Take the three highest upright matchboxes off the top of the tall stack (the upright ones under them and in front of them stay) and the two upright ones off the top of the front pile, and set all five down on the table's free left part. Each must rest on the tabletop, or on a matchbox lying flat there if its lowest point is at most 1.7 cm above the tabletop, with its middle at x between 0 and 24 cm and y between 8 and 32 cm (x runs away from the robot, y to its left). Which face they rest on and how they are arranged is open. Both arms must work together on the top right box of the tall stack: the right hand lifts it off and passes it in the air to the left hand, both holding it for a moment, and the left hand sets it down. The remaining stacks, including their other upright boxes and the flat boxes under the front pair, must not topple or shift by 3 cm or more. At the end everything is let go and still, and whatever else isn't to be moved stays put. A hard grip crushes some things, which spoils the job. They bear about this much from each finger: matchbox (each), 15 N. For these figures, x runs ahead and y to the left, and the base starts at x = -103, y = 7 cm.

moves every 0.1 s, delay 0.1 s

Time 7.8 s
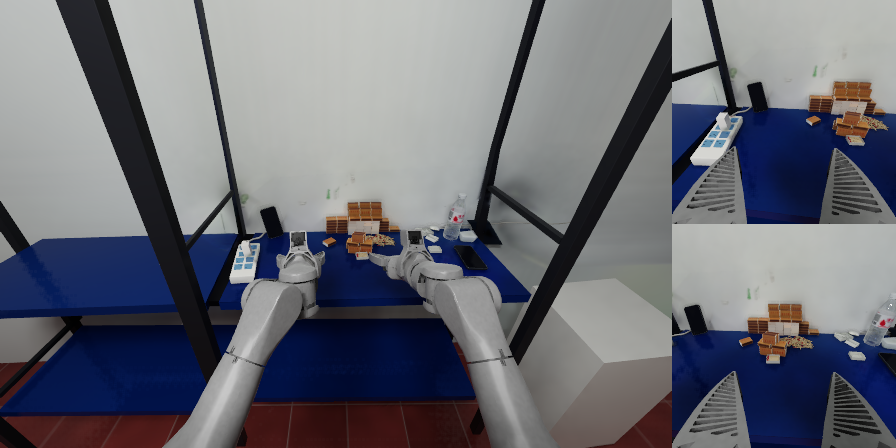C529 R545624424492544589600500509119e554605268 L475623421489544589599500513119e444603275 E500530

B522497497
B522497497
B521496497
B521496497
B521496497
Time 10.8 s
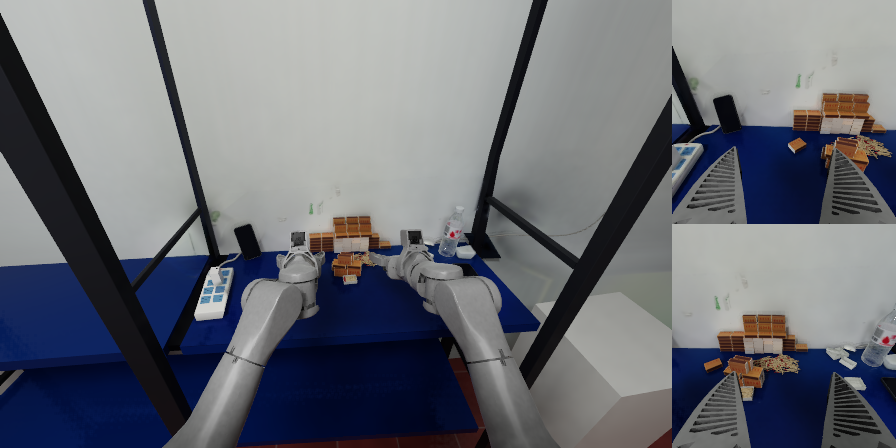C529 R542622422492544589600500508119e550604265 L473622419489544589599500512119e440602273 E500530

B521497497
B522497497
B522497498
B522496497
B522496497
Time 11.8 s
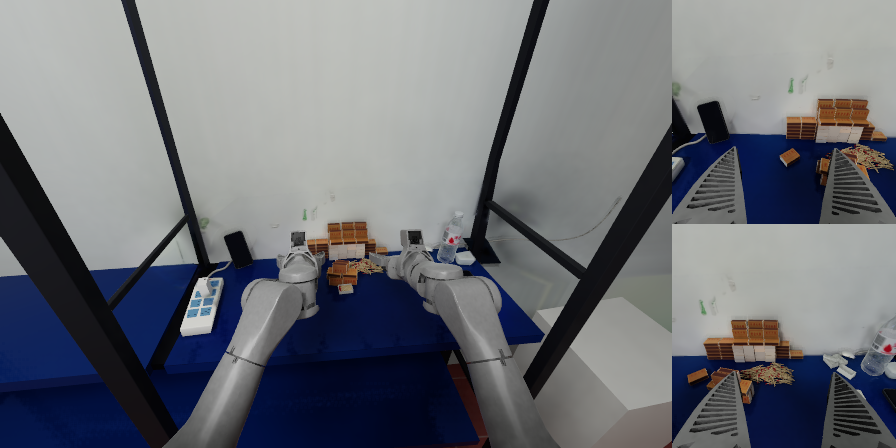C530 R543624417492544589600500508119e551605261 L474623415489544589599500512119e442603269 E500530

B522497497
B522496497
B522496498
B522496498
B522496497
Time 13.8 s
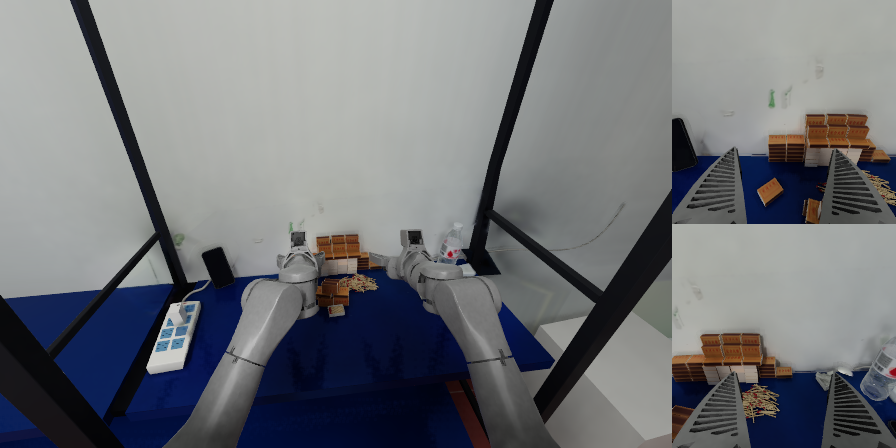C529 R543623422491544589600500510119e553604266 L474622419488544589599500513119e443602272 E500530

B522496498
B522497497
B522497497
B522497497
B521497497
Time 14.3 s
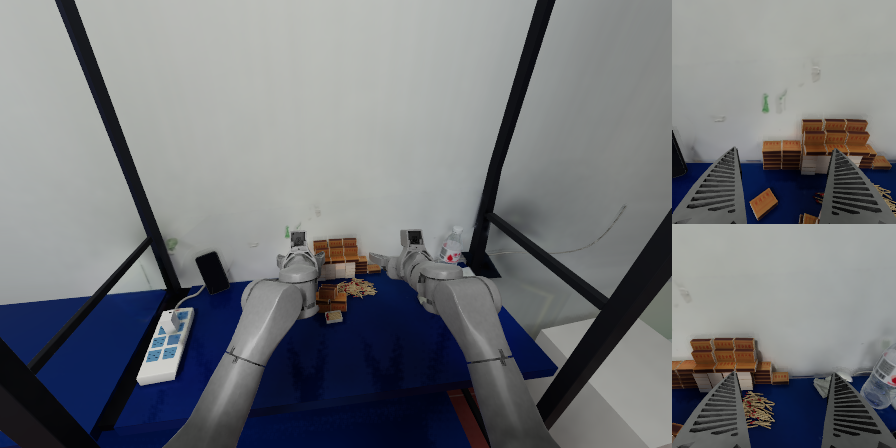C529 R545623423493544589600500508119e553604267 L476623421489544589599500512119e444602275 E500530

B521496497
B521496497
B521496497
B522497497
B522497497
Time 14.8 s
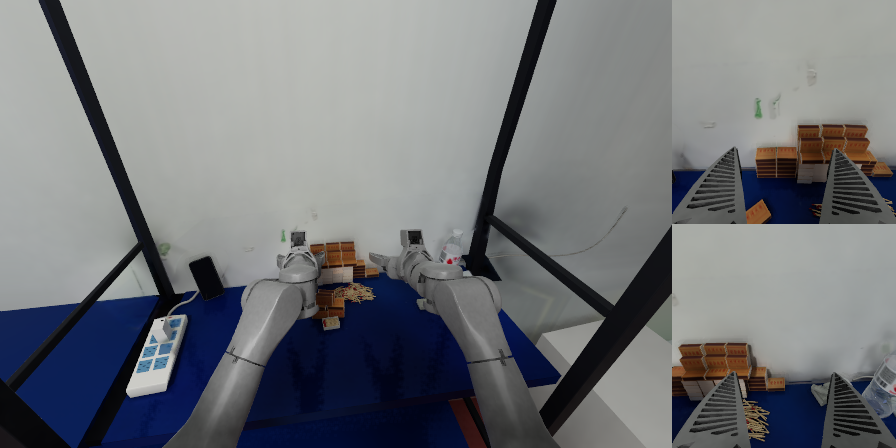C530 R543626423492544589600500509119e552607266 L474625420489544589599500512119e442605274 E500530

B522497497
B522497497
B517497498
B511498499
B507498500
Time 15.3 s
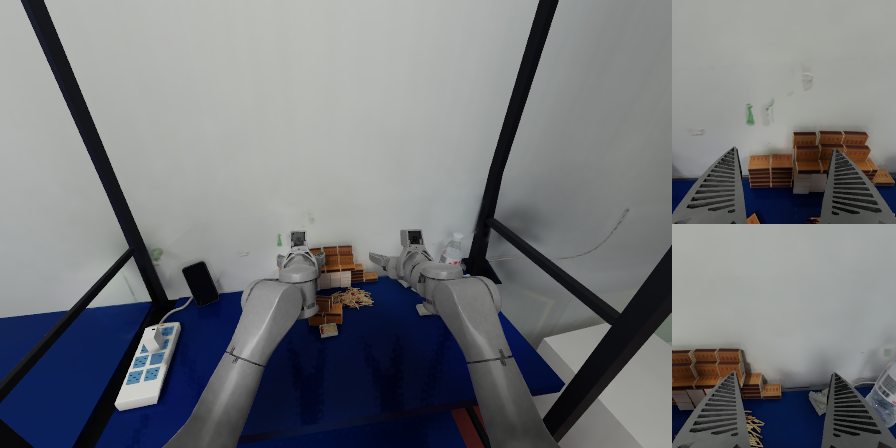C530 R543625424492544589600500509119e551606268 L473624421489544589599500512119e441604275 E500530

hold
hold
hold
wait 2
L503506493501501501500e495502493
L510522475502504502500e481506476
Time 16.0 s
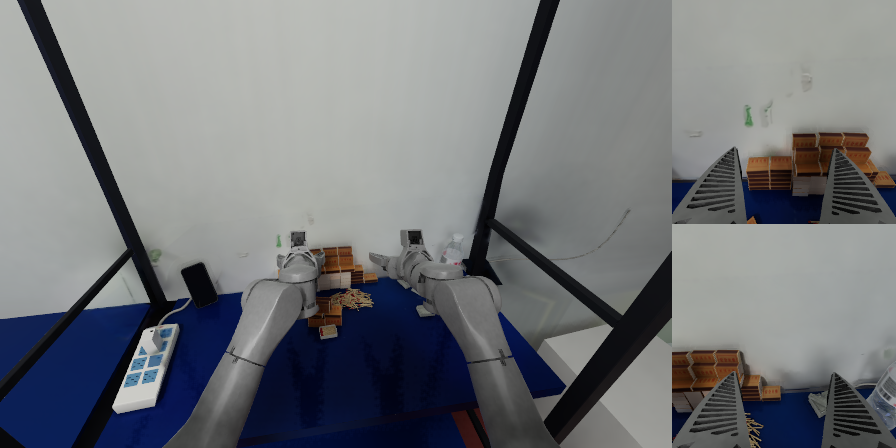C530 R544623425493544589600500508119e552604269 L475623423489543589599500512119e441602275 E500530

L521542451501509502500e466509457
L528556430499512501500e457506446
L531557423498512499500e459500447
L521541440498509499500e471497462
L507519472498504499500e486498482
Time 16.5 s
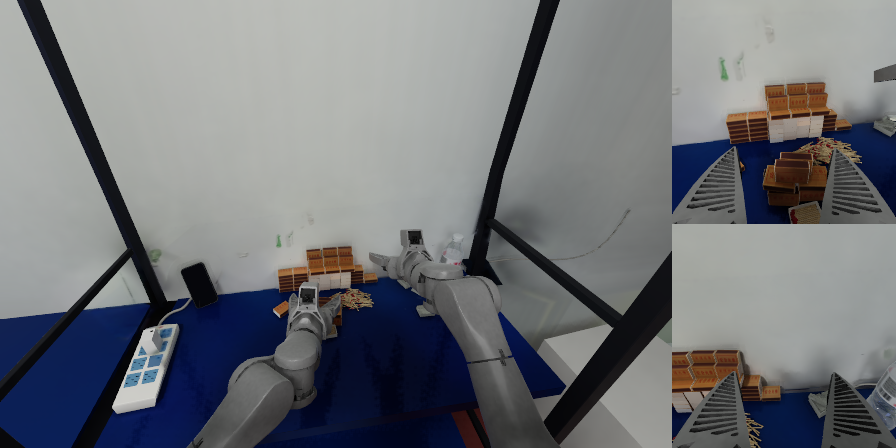C530 R544623425493544589600500508119e552604269 L487641398503543590600501496119e427605258 E500530

L501505493
hold
hold
hold
L501502505501499500460
L502505510501499500460
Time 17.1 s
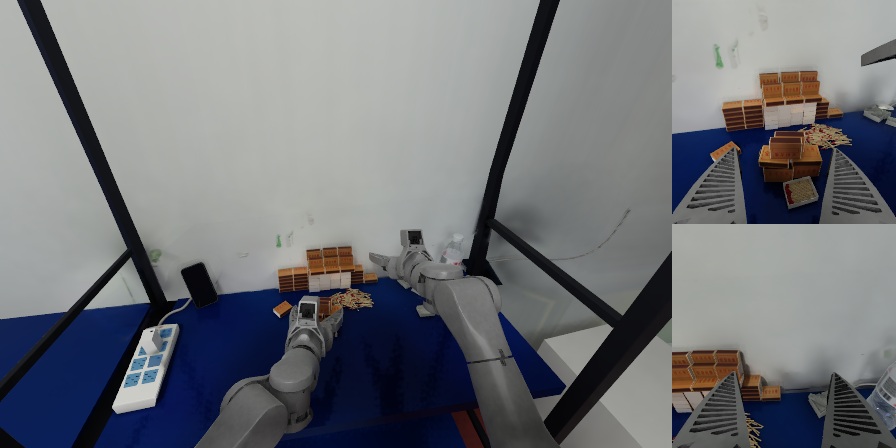C530 R544623425493544589600500508119e552604269 L489646391507544589600500493109e424604254 E500530

L503504514501500500464
L502502516501500501488
L501502515501500501494
L501500511
L501499508
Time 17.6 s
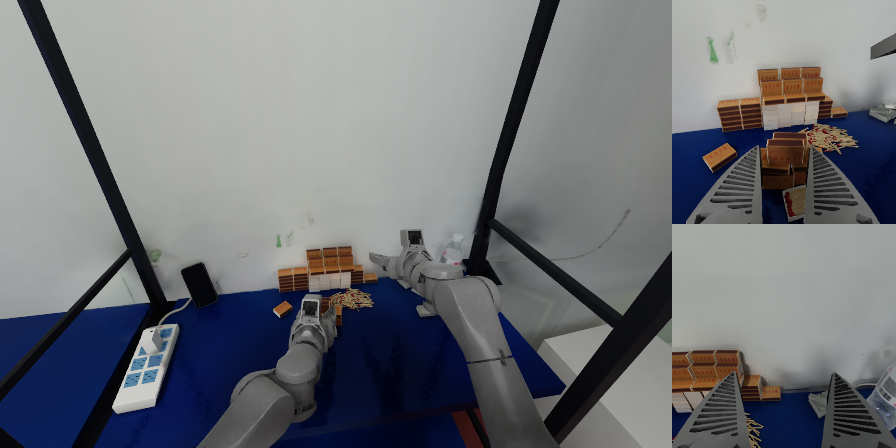C530 R544623425493544589600500508119e552604269 L490650397506544590600500493062e426604258 E500530

L501498505501500500483
L501498503501500500483
L501498502501500500493
L501498502
L501498501
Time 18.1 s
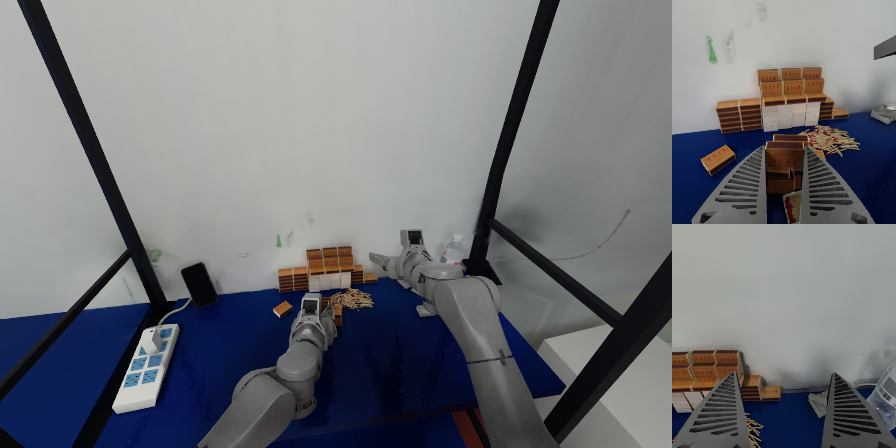C530 R544623425493544589600500508119e552604269 L489650398506544590600500493048e426604259 E500530

L501498501
L501492500
L501486500
L500484499
L499489499
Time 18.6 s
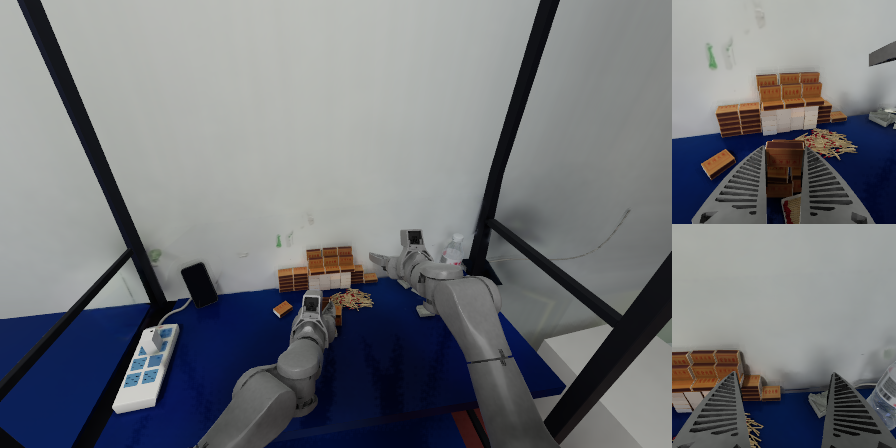C530 R544623425493544589600500508119e552604269 L490647398506543590600500493048e426604259 E500530

L496490498
L492489497
L490489496
L490491495
L490491495
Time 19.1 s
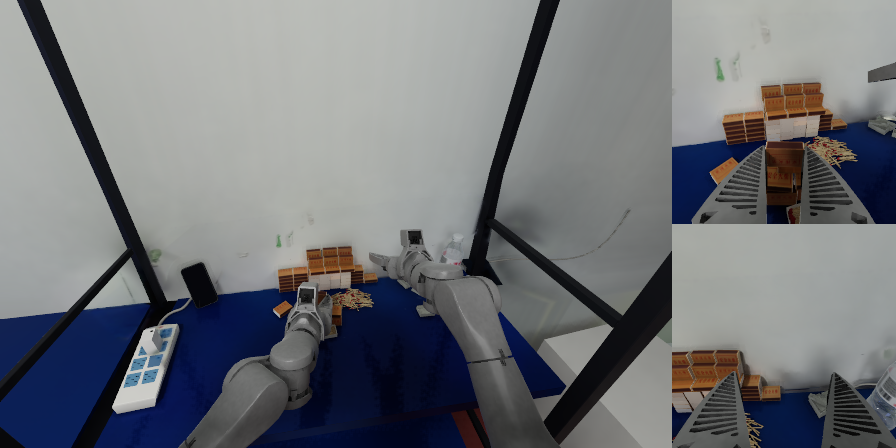C530 R544623425493544589600500508119e552604269 L488640398506543590600500493048e424604259 E500530

L491491495
L491490496
L492491496
L495496496
L498501497
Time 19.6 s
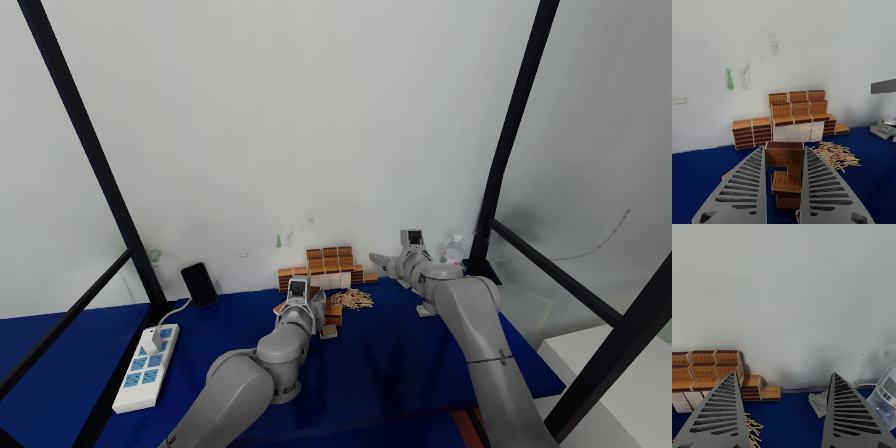C530 R544623425493544589600500508119e552604269 L484635397506543590600500493048e422603257 E500530

L498502498
L498502498
L499502498
L499502498
hold
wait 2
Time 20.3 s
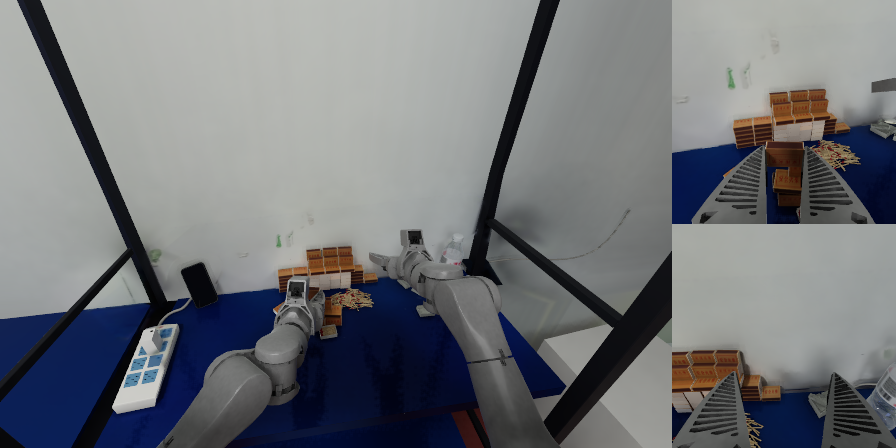C530 R544623425493544589600500508119e552604269 L483635396506543590600500493048e422603257 E500530

hold
L487503506500496500500e504501500
L453512520501486499500e512505499
L414525529502475499500e521508498
L394541521501469499500e528510497
L398552503499470499500e530510496
L421552488498475499500e528508496
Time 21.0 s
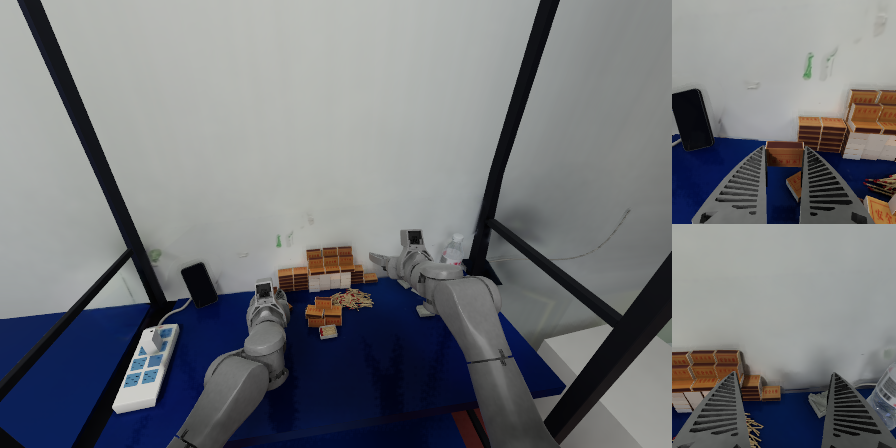C530 R544623425493544589600500508119e552604269 L451645405478542588597500524048e428605256 E500530

L455538485498485499500e519505497
L486517492499494499500e509502498
L498503499
hold
L500498501
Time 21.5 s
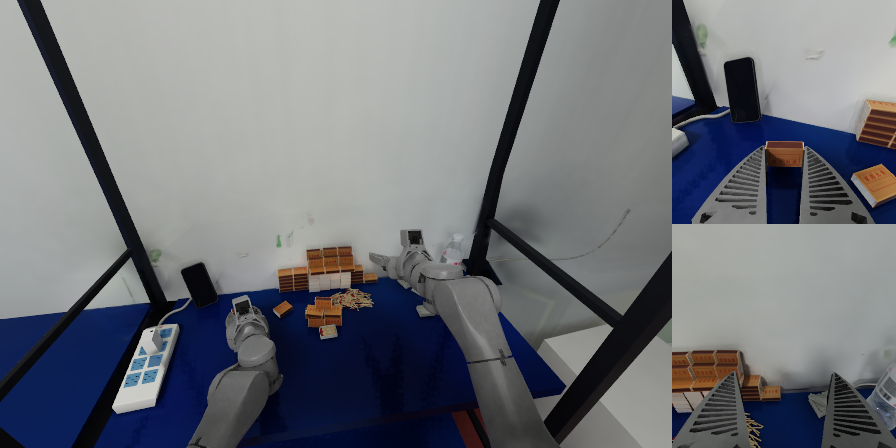C530 R544623425493544589600500508119e552604269 L429660401458544579588500547048e435607254 E500530

L500497501
L500497501
L500498501
L501498501
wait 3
L501504501
L502507502500501501500
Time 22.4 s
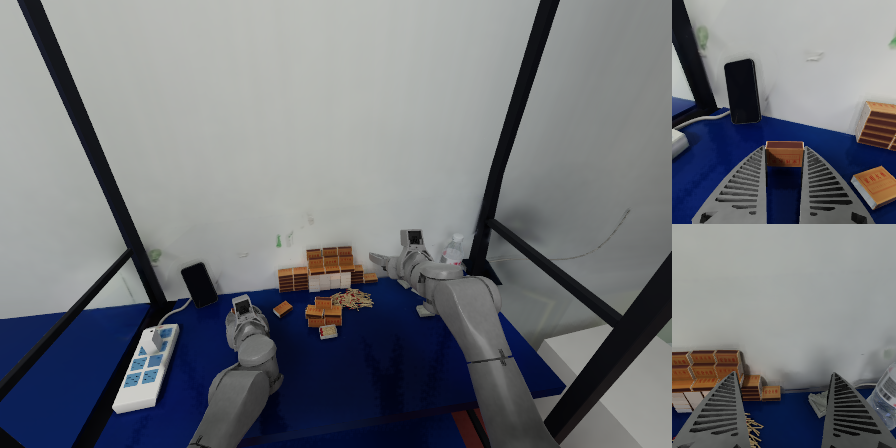C530 R544623425493544589600500508119e552604269 L429660402458544579588500547048e436607255 E500530

L502507502
L501505501
L500502500500500500515
L501500500500500500515
L501499501500500500509
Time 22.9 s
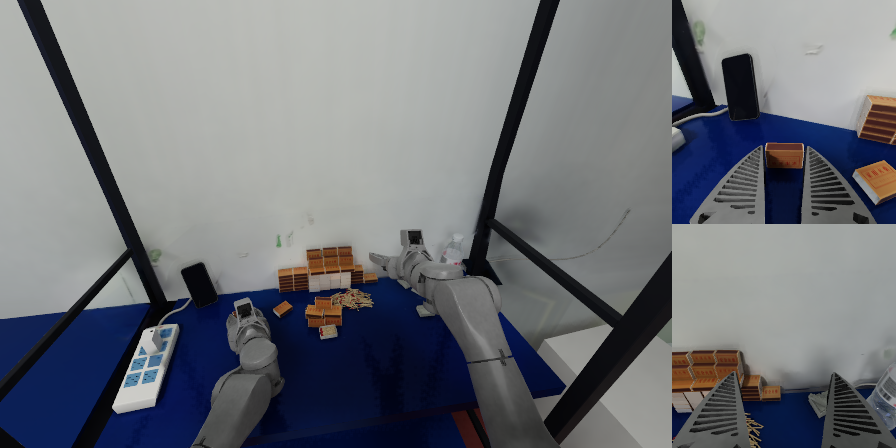C530 R544623425493544589600500508119e552604269 L429662402458544579588501547056e436607255 E500530

L500500500
L500500500
hold
L501495498
L502489496
L503487494
L503488493e506502489
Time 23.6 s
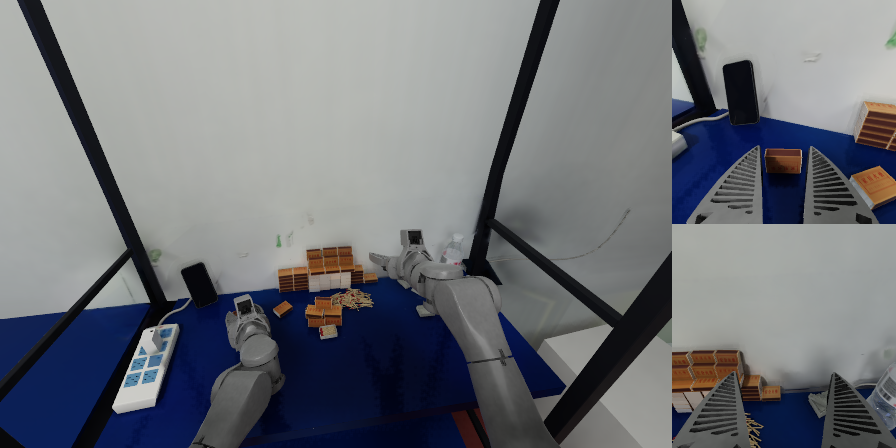C530 R544623425493544589600500508119e552604269 L429659402458543580588501547061e436607255 E500530

L503489494e507502489
L504489494
L503488493
L501488493
L501495496
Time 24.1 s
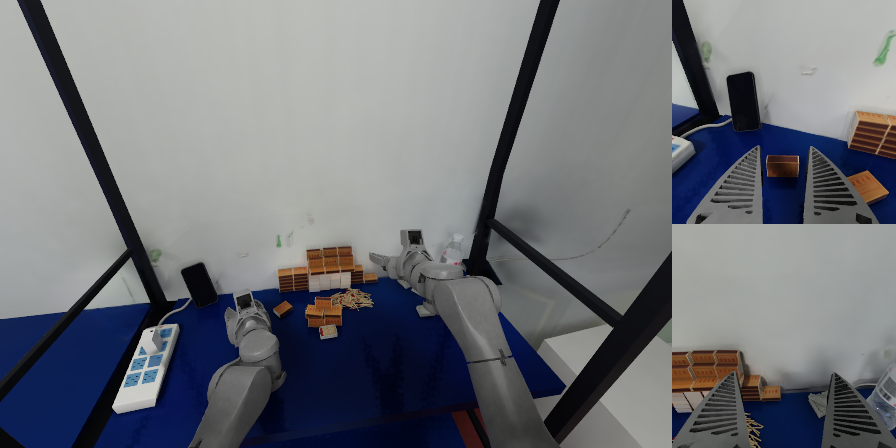C530 R544623425493544589600500508119e552604269 L431652399458543580589501546061e438608252 E500530

L500500498
L500502498
L500502498
L500502498
L500501498
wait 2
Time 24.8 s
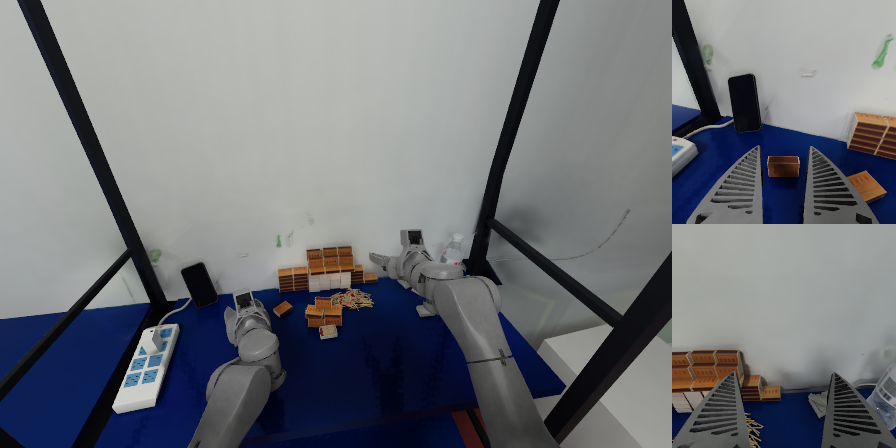C530 R544623425493544589600500508119e552604269 L431651399458543580589501546061e437608251 E500530

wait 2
L513494505501504500500e495499501
L549479516504513499500e484496509
L591467520505524499500e472492518
L611467509504530501500e465488524
L611482489500531503500e464485524
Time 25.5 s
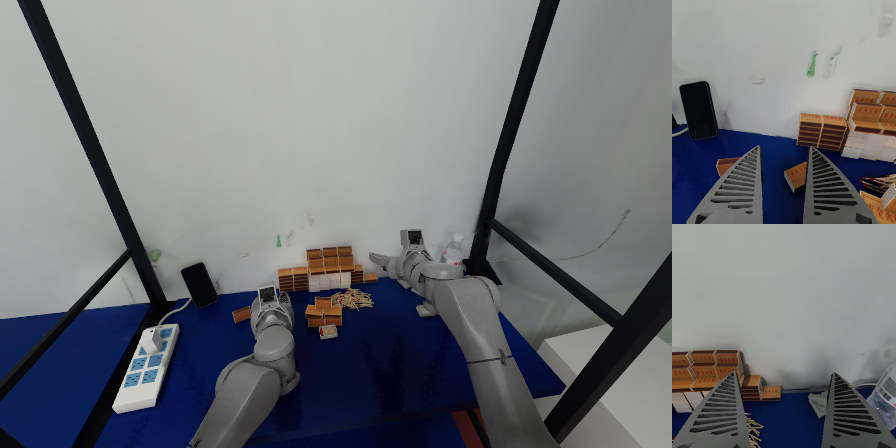C530 R544623425493544589600500508119e552604269 L453645402474542587595497530061e433607254 E500530

L589498474498526504500e468485520
L551503477498517503500e478488513
L515500492500506502500e489494506
L502498500
L501498502
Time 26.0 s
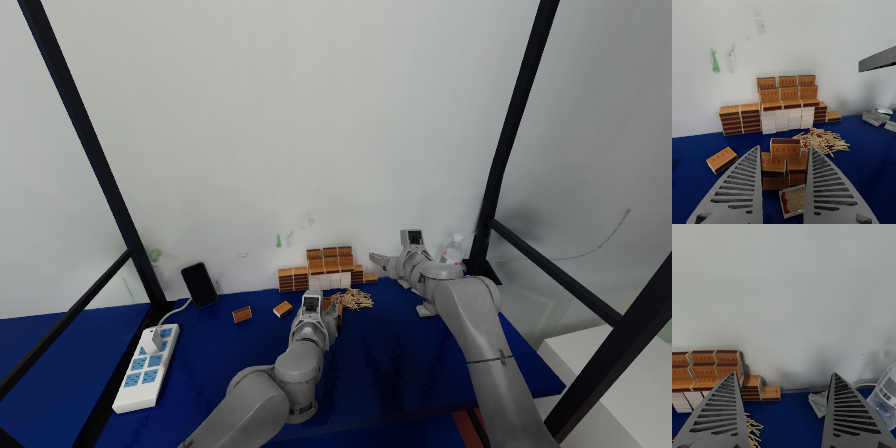C530 R544623425493544589600500508119e552604269 L491644393507544590600500493061e420601262 E500530

L499498502
L499498502
L500498501
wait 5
L500504505
L500508509
L502509511
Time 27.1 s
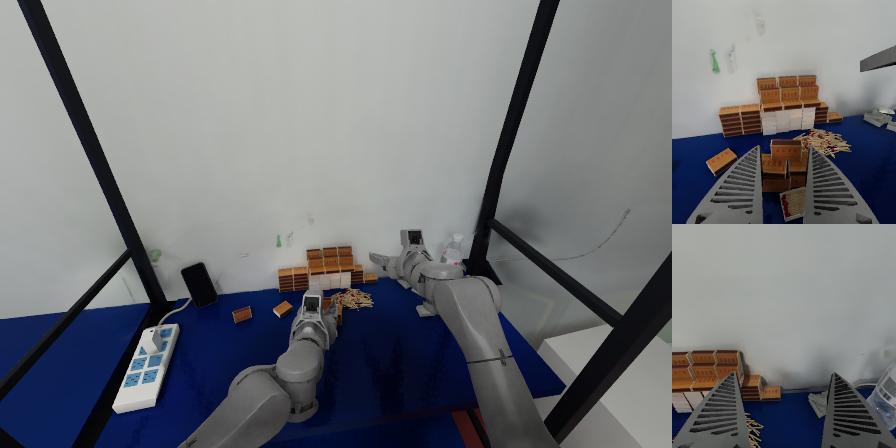C530 R544623425493544589600500508119e552604269 L491645395506544590600501493061e421601263 E500530

L502508510
L502506511
L503505512e509502505
L503504512e510502505
L502504509
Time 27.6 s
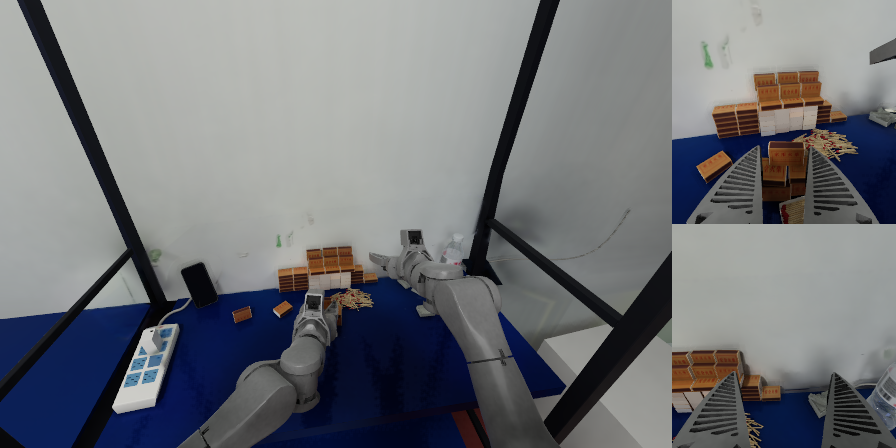C530 R544623425493544589600500508119e552604269 L491649400506544590600501493061e423601266 E500530

L501502507
L501499504500500500485
L501498502500500500485
L501499500499500500492
hold
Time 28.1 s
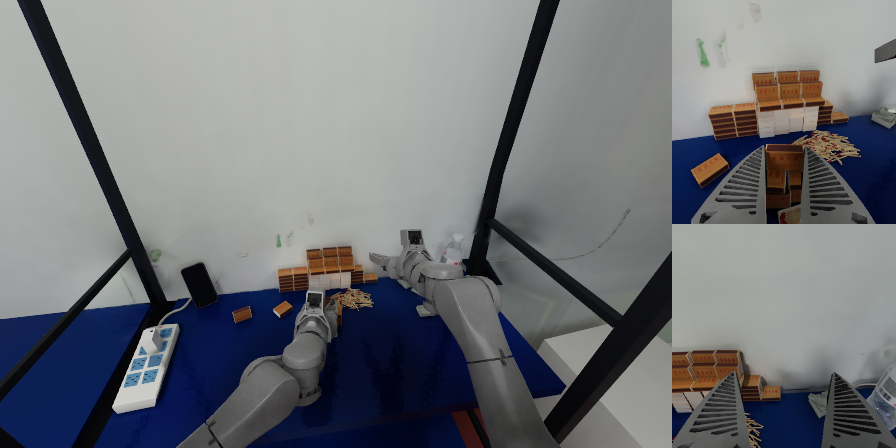C530 R544623425493544589600500508119e552604269 L492650403506544590600501493049e425602267 E500530

hold
hold
L501494499500500499507
L501488498
L500486498
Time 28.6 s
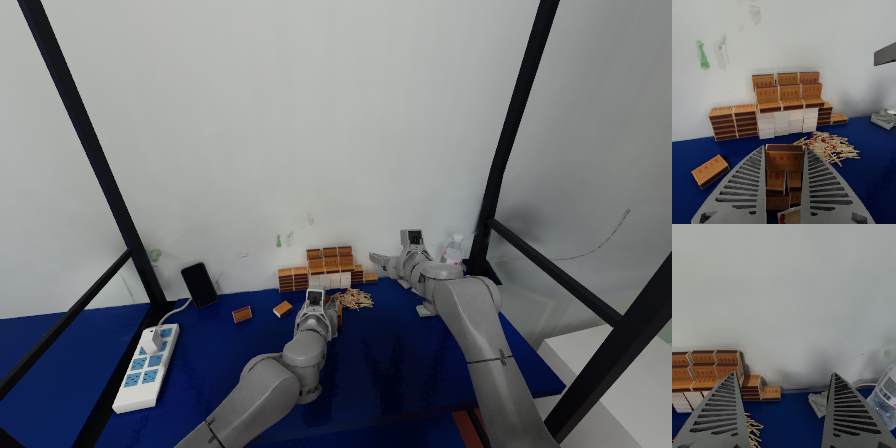C530 R544623425493544589600500508119e552604269 L492647403506544590600500493049e425602267 E500530

L499492497
L495493497
L492492496
L490492495
L490492494
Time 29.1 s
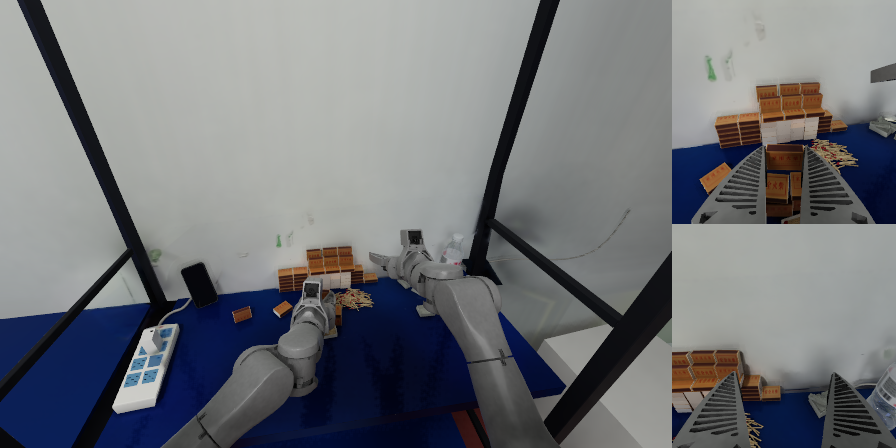C530 R544623425493544589600500508119e552604269 L490641402507543590600500493049e423601267 E500530

L490492494
L490492495e496501490
L493496496e499502491
L499500496
L500501497
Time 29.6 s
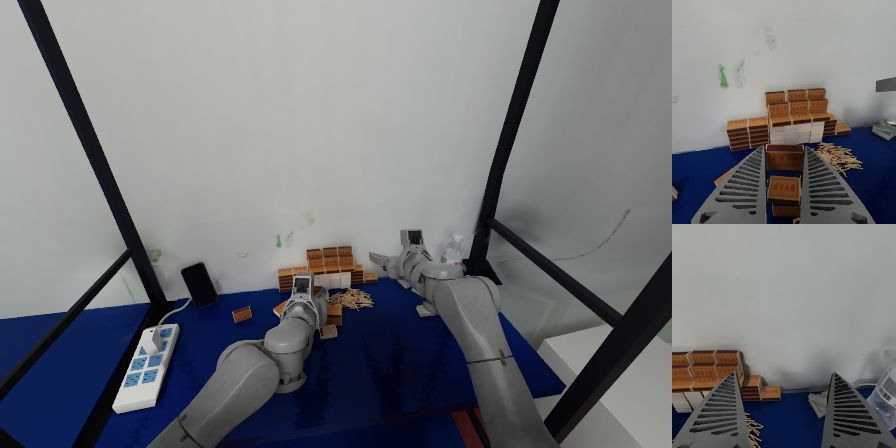C530 R544623425493544589600500508119e552604269 L486637401506544590600500493049e420601264 E500530

L499501498
L500502498
hold
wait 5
L476509503500494499500e503504491
L422534502501480498500e513511469
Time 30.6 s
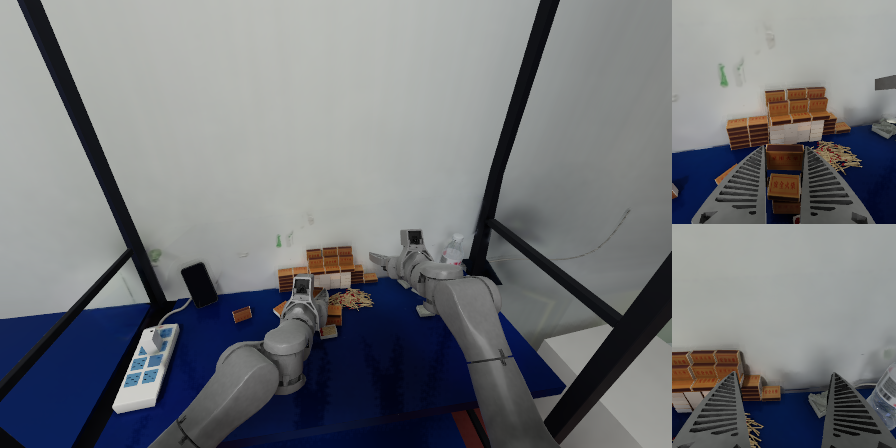C530 R544623425493544589600500508119e552604269 L486638400506544590600500493049e420601263 E500530

L382562485500469499500e521515451
L404565469497475500500e520512456
L460538477497489499500e511505477
L494512492
hold
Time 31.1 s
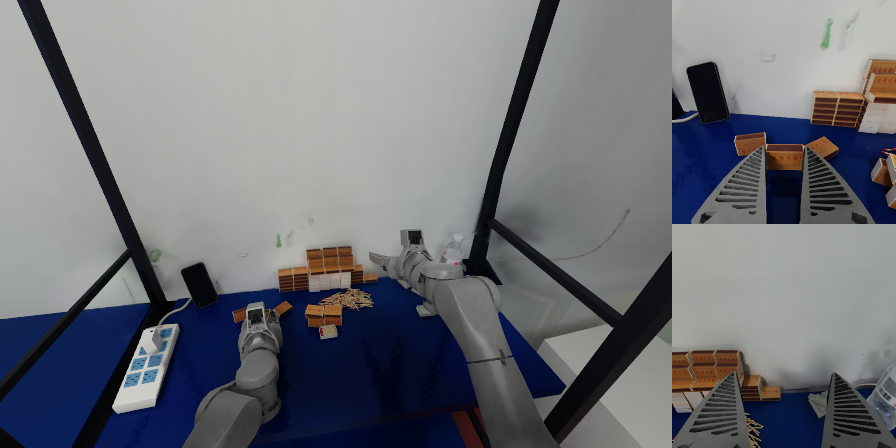C530 R544623425493544589600500508119e552604269 L446657396476544586596500527048e427606248 E500530

hold
hold
L500505500
L500510500
L500511501
L501506501
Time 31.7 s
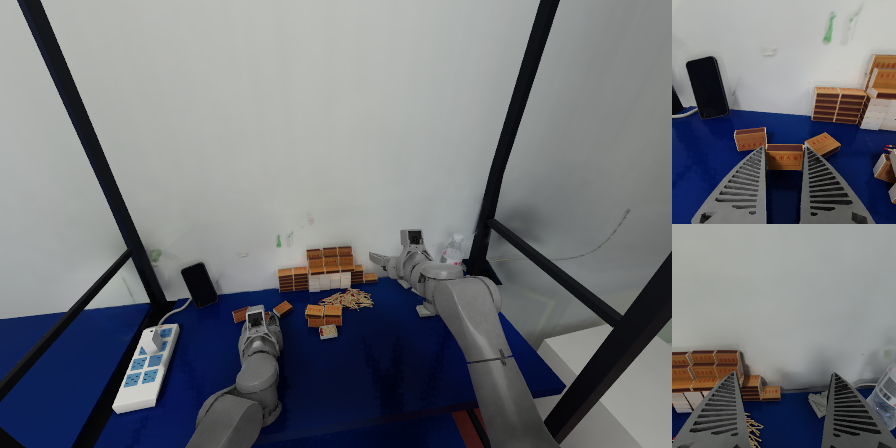C530 R544623425493544589600500508119e552604269 L446660395475544586596500527048e427606247 E500530

L501501502
L501501502
L501500502501501501525
L501498502501501501525
L500498501501500500514
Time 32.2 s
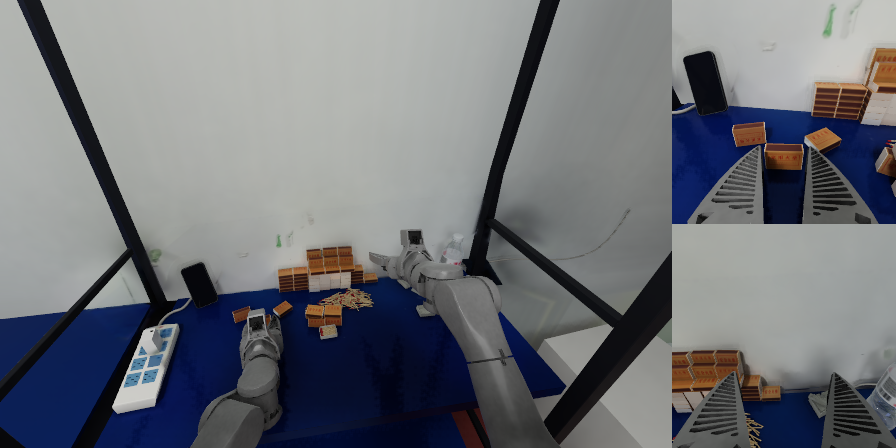C530 R544623425493544589600500508119e552604269 L446662395476544586596500527058e427606248 E500530

L500498501
hold
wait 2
L501493499
L501488498
L500486496
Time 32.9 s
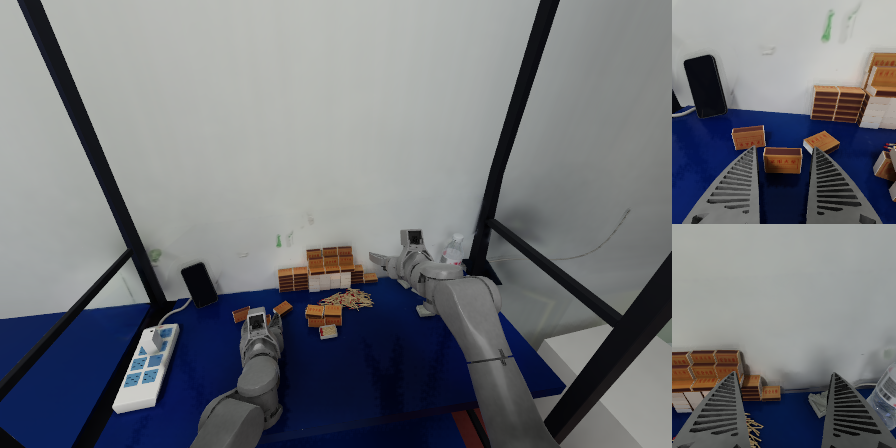C530 R544623425493544589600500508119e552604269 L446661396476543587596500527071e427606248 E500530

L499487495
L500487494
L500489495
L499495496
L498499497
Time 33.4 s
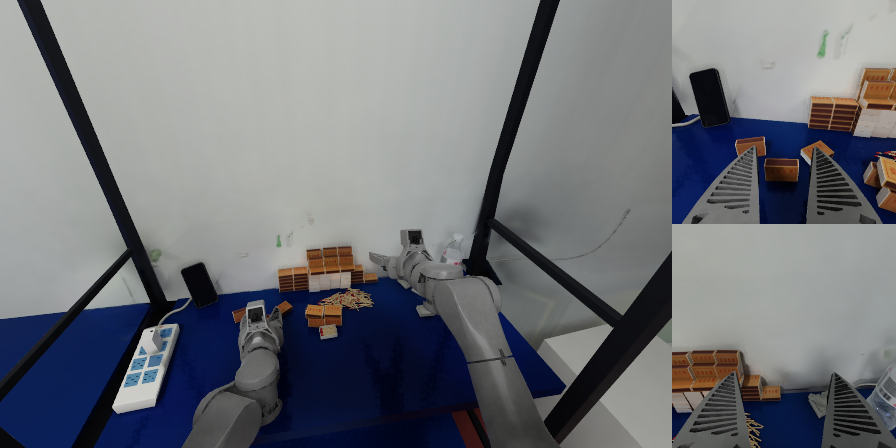C530 R544623425493544589600500508119e552604269 L447653394476543587596500527071e427606246 E500530

L498501498
L499502498
L499502498
L499502498
L499501499
hold
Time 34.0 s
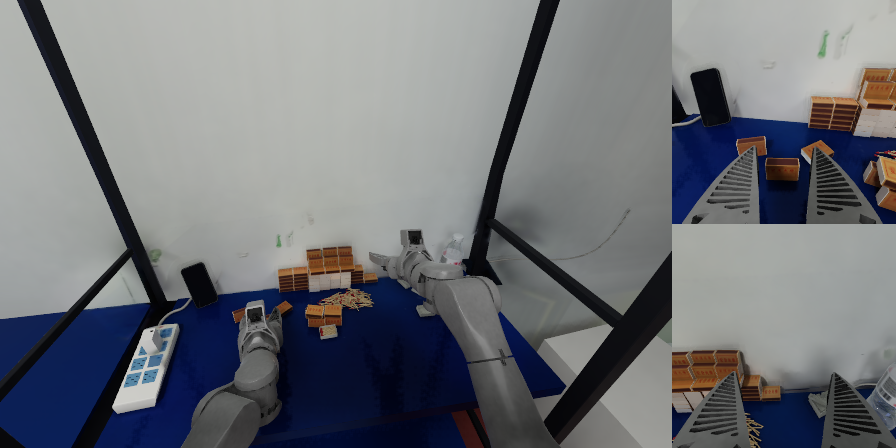C530 R544623425493544589600500508119e552604269 L447653394476543587596500527071e427606246 E500530

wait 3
L503499505e502500506
L512498520500501499500e506501521
L526493540499502499500e513500541
L538483557500503498500e518497559
L546471568501505498500e521490569
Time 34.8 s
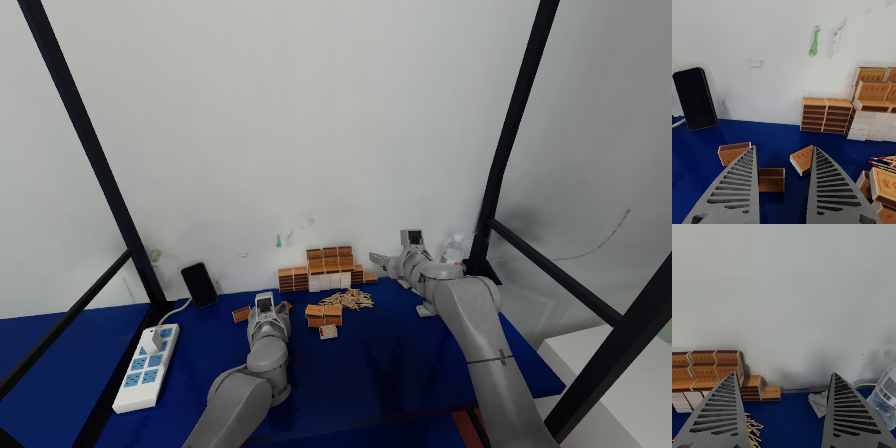C530 R544623425493544589600500508119e552604269 L453653403478545586597499525071e430605256 E500530

L549461571501505500500e523482573
L550454568502506501500e524475571
L546450560502506501500e521472562
L536455547502504501500e517473549
L524467530502503501500e512481531
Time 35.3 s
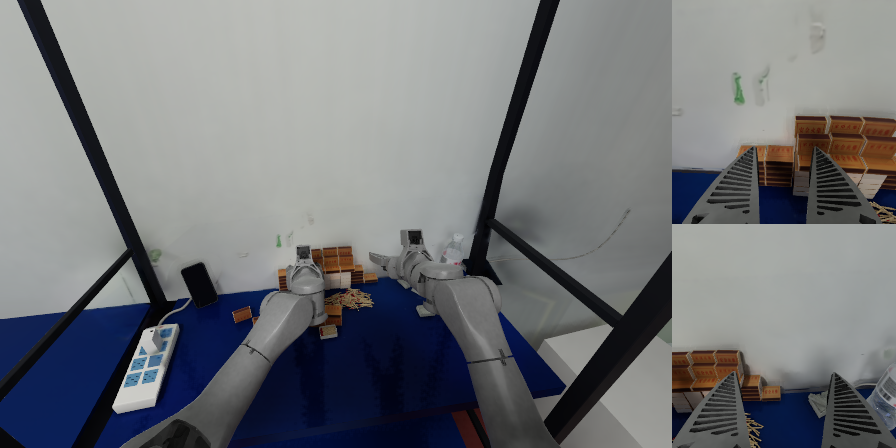C530 R544623425493544589600500508119e552604269 L476637433485545588599500517071e440597286 E500530

L511484513e505491513
L505495504
L503499501
L502498501
L502498501
L502498501
L502499500
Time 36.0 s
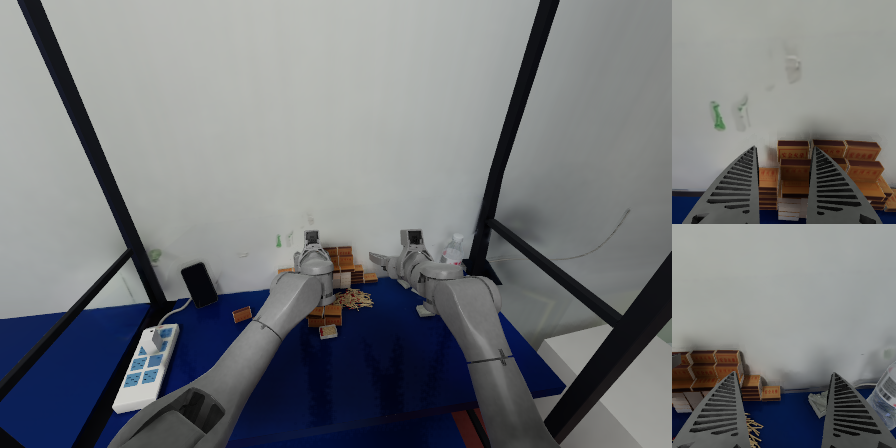C530 R544623425493544589600500508119e552604269 L480631438487544589599500515071e442593293 E500530

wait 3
L501501502
L500503503
L500503504
L500501504
L500500504
